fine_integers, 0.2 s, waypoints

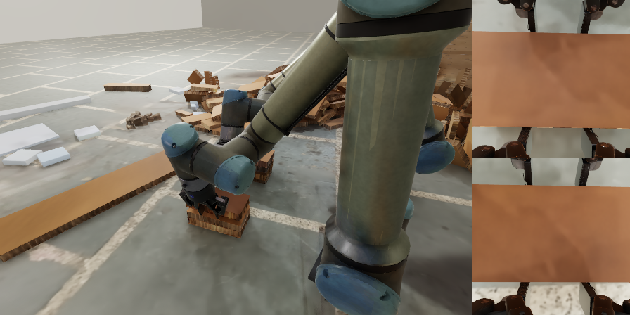R 421 209 83, -9 32 -94, 97 25 -1, 50. L 390 326 87, 8 -33 -94, -97 -26 1, 51. Camera 4 728 604, 50 -70 -51, -81 -58 0
42113,20939,8332,-17479,-22535,-2952,5031,39022,32575,8705,23061,-17633,3917,5076

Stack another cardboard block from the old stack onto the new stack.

42037,21314,7538,-17394,-22525,-3024,5046,39037,32360,7693,23003,-17603,3998,5021
